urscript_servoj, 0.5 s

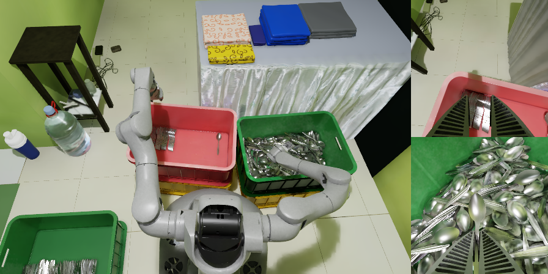R joints 23 -66 -111 -106 138 21 -56, 558 -398 97, 41 -29 -86, -72 -68 -11, 8. L joints -49 10 -31 3 28 69 4, 749 346 382, 44 7 -89, 16 -99 1, 39. Camera -197 41 1481, 54 1 -84, 3 -100 1
servoj([0.4072, -1.1497, -1.9429, -1.8569, 2.4097, 0.3726, -0.9852]) # right
rq_move(238) # right
servoj([-0.8551, 0.1731, -0.5408, 0.0535, 0.4897, 1.2102, 0.0743]) # left
rq_move(173) # left

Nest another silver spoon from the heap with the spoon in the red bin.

servoj([0.4227, -1.1645, -1.9418, -1.8777, 2.4043, 0.3679, -0.9954]) # right
rq_move(247) # right
